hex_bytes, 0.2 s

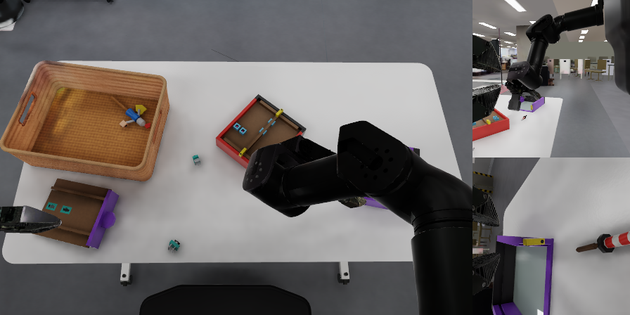R 327 796 243, 80 58 -16, 16 4 99, 36. L -301 583 127, 99 14 5, -14 99 -3, 18. Camera 872, 2 92 39, 100 -2 0

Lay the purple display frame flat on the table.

7E77D684D8227CE8369B5800800800800800800CD3
